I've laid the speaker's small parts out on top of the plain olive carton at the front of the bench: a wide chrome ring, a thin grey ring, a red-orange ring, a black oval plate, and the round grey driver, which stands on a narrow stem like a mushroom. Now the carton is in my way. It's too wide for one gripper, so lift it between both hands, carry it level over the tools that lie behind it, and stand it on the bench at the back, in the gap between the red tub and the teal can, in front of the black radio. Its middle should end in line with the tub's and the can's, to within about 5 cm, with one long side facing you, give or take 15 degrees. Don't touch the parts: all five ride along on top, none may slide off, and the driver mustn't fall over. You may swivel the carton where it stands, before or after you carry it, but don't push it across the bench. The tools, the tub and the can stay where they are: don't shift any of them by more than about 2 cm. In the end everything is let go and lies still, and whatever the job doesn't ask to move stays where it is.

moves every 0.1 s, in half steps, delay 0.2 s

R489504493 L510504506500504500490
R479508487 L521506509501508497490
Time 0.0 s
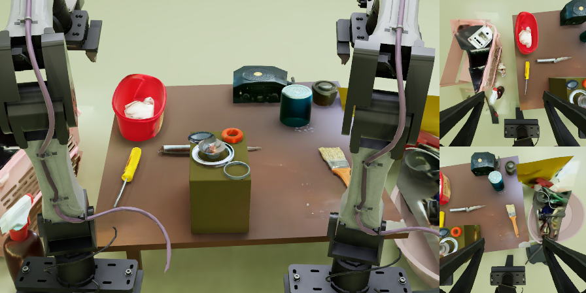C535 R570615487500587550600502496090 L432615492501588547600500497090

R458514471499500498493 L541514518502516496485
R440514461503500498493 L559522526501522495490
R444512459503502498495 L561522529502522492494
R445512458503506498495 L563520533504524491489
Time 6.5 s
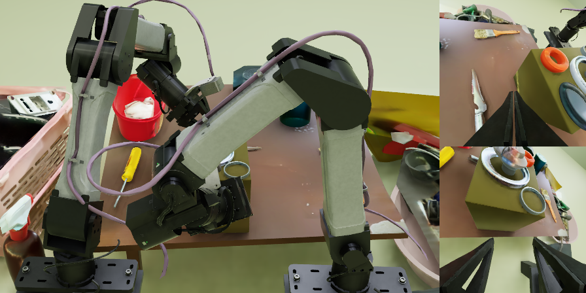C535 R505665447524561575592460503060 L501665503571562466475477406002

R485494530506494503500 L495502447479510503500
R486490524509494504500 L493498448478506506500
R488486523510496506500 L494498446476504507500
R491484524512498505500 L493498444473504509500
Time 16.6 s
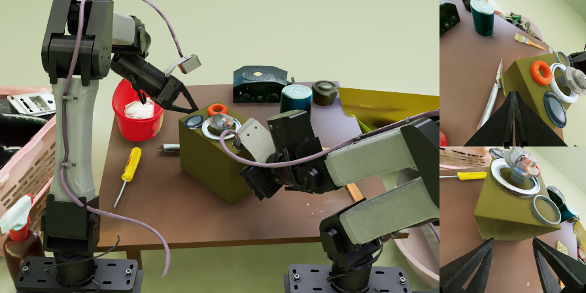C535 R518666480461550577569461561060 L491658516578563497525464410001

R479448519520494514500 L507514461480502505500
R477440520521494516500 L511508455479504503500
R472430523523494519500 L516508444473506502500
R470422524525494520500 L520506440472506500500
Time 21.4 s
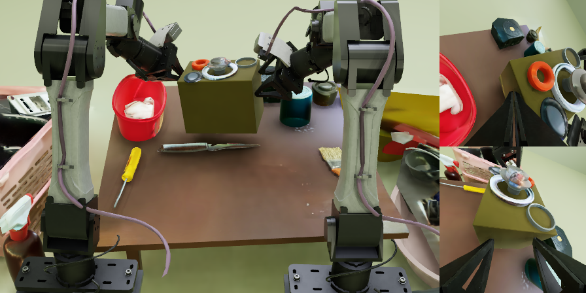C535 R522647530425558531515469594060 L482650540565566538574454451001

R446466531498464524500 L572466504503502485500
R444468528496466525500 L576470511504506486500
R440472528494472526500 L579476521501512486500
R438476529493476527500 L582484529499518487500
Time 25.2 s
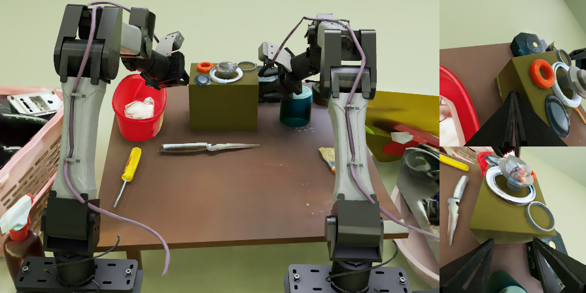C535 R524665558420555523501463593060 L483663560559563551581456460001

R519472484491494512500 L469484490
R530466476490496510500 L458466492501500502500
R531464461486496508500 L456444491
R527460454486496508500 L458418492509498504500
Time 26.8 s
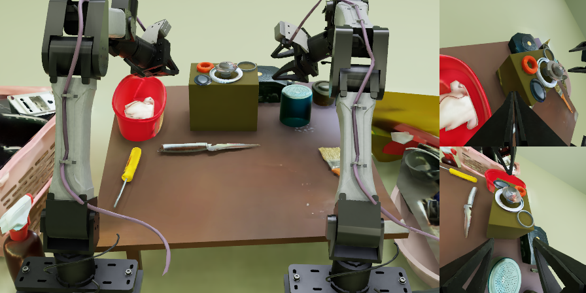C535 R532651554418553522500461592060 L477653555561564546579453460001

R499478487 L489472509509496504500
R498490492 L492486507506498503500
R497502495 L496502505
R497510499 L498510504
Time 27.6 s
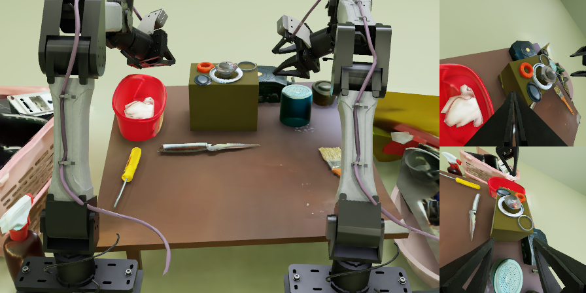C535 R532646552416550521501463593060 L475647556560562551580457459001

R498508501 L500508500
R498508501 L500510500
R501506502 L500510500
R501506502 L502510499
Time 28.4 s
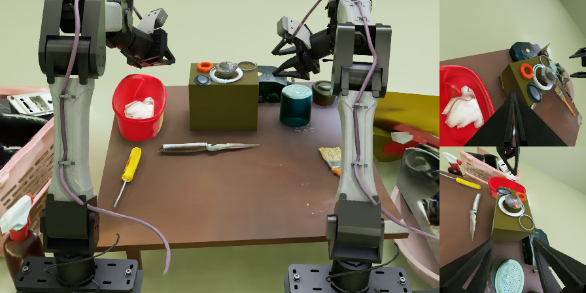C535 R532647552416550521501464593060 L475647556560562551580457458001

L501510497
L501510497
L501510497
L499508498
L500506500
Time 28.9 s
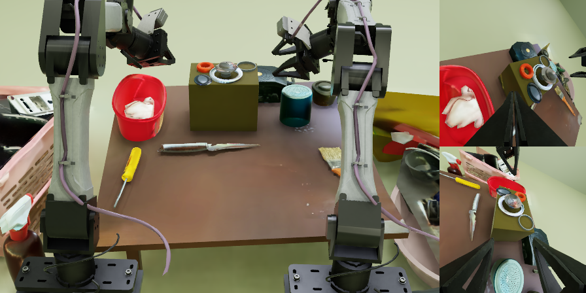C535 R532647552416550521502463593060 L475647556560562551580457458001

L500506500
L500504500
hold
hold
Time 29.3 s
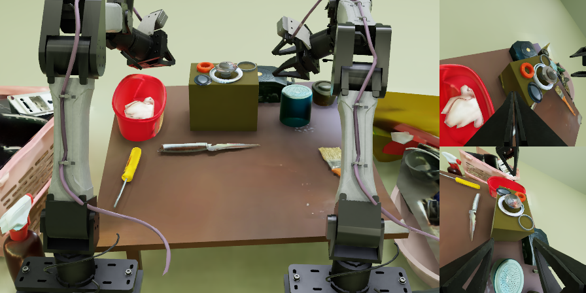C535 R532647552416550521502463593060 L475648556560562551580457458001

hold
hold
L500500500500500500540
L500500500500500500540
L500500500500500500536
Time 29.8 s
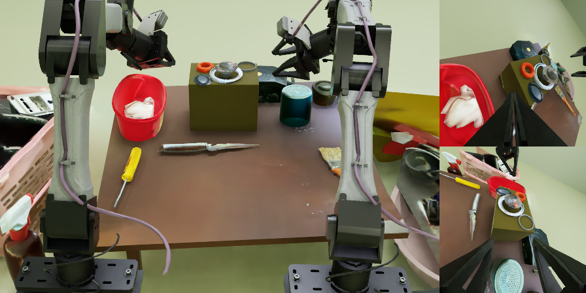C535 R532647552416550521502463593060 L475648556560562551580457459011

L500500500500500500515
L500500500500500500508
hold
hold
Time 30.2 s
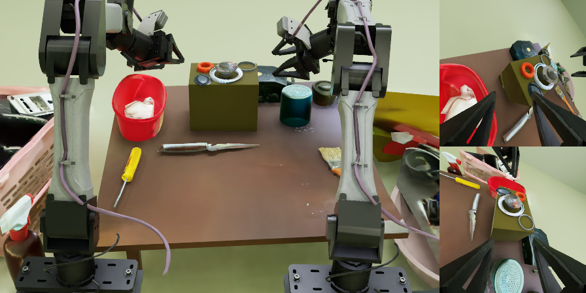C535 R532647552416550521502463593060 L475648556560562551580457459055

hold
hold
hold
hold
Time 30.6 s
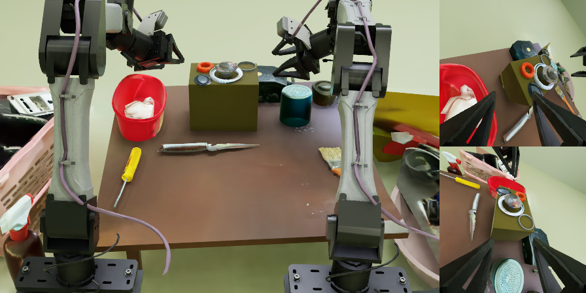C535 R532647552416550521502463593060 L475648556560562551580457459055

hold
hold
hold
hold
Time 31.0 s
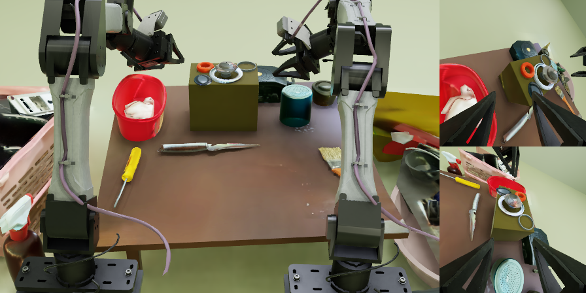C535 R532647552416550521502463593060 L475648556560562551580457459055

hold
hold
hold
hold
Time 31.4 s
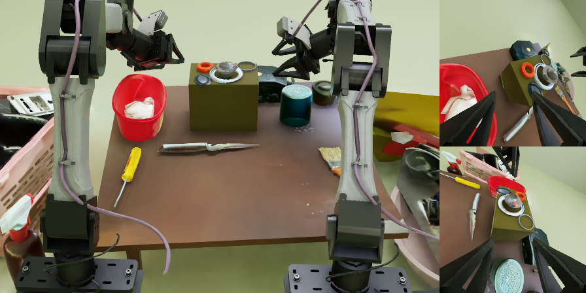C535 R532647552416550521502463593060 L475648556560562551580457459055

done
